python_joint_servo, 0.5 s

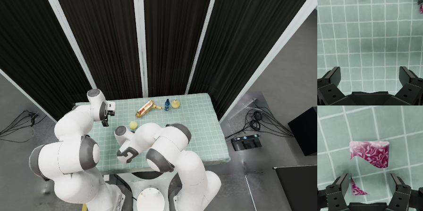R joints 44 28 8 -129 -9 156 109, 317 176 20, -1 0 -100, -100 8 1, 59. L joints -54 -2 63 -140 3 139 46, 473 319 178, 0 0 -100, -99 -10 0, 85. Camera -82 -40 1265, 54 0 -84, 3 -100 2
right.servo_j([0.774, 0.484, 0.141, -2.259, -0.158, 2.727, 1.908])
right.gripper.move(0.059)
left.servo_j([-0.948, -0.035, 1.101, -2.449, 0.045, 2.432, 0.798])
left.gripper.move(0.085)

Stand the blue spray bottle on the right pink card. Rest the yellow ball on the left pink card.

right.servo_j([0.768, 0.454, 0.142, -2.266, -0.159, 2.711, 1.896])
right.gripper.move(0.070)
